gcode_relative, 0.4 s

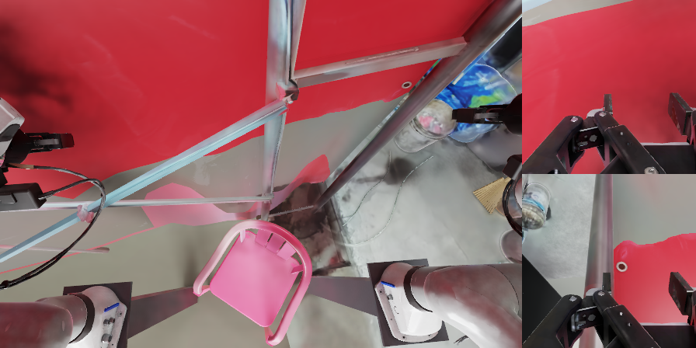R 358 -479 1779, 55 -1 -83, 0 100 -1, 57. L 355 392 1747, 49 0 -87, -1 100 -1, 55. Camera 72 6 2260, 34 -6 -94, -7 -100 4

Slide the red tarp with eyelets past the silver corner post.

T1 G91 G1 X11.8 Y87.3 Z40.5 A0.7 B-6.5 C3.0 S0.0
T2 G91 G1 X6.4 Y-9.9 Z14.2 A0.6 B-3.9 C1.1 S0.0
